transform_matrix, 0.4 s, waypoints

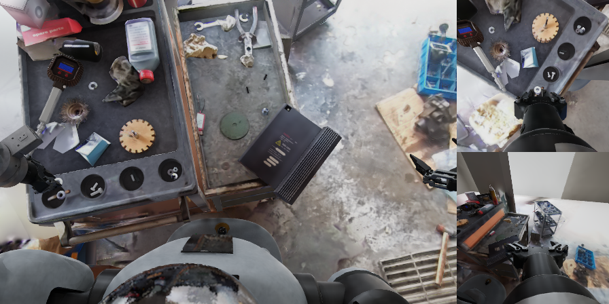R 302 -471 180, 77 29 -57, 36 -93 2, 102. L 226 414 50, 1 0 -100, -71 -70 -1, 25. Camera 101 -27 868, 25 1 -97, 2 -100 0
right matrix: 0.530 0.365 0.765 0.302 0.222 -0.931 0.290 -0.471 0.818 0.016 -0.574 0.180; gripper: 0.102
left matrix: 0.700 -0.714 0.011 0.226 -0.714 -0.700 0.004 0.414 0.004 -0.010 -1.000 0.050; gripper: 0.025

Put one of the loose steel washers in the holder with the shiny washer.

left matrix: 0.706 -0.708 0.009 0.192 -0.708 -0.706 0.000 0.440 0.006 -0.006 -1.000 0.002; gripper: 0.014
